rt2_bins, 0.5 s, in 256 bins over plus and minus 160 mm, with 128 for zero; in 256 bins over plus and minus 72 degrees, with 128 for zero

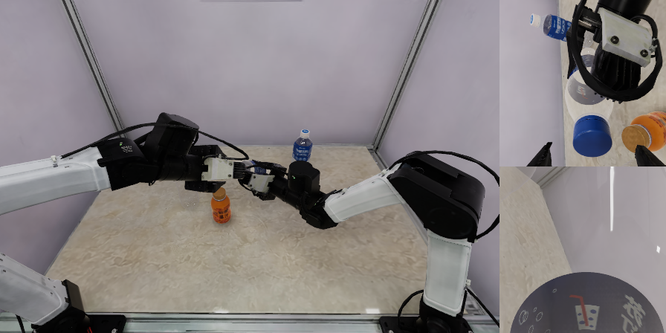R 371 -3 175, 71 70 -8, 45 -36 82, 56. L 286 76 254, 61 -54 -59, -66 7 -75, 60. Camera -173 -1 652, 76 1 -65, 1 -100 -1

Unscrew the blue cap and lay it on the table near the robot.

0 128 127 126 128 128 128 132 128 128 128 128 128 128 95
